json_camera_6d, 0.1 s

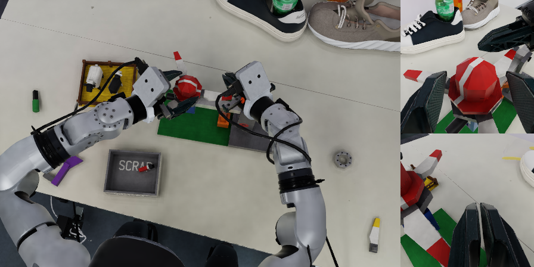R 56 -114 860, -56 -61 56, 81 -55 20, 4. L -29 -91 823, 79 -41 45, 55 80 -24, 58. Camera 947, 0 -29 -96
{"right": {"position": [0.056, -0.114, 0.860], "rotation": [-0.184, -0.562, -0.807, 0.808, -0.554, 0.201], "gripper": 0.004}, "left": {"position": [-0.029, -0.091, 0.823], "rotation": [0.266, -0.433, -0.861, 0.547, 0.803, -0.235], "gripper": 0.058}}

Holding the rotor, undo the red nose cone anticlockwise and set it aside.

{"right": {"position": [0.054, -0.114, 0.865], "rotation": [-0.203, -0.560, -0.803, 0.810, -0.557, 0.183], "gripper": 0.003}, "left": {"position": [-0.025, -0.095, 0.828], "rotation": [0.272, -0.434, -0.859, 0.549, 0.803, -0.232], "gripper": 0.058}}
